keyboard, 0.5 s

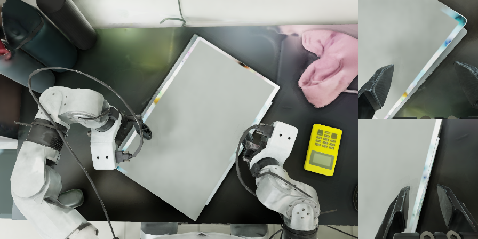R 113 800 85, -10 75 65, 89 36 -27, 37. L -155 775 83, 28 94 -22, -96 29 1, 81. Camera 847, -6 99 15, 100 6 0

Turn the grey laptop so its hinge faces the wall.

R> a1 x1
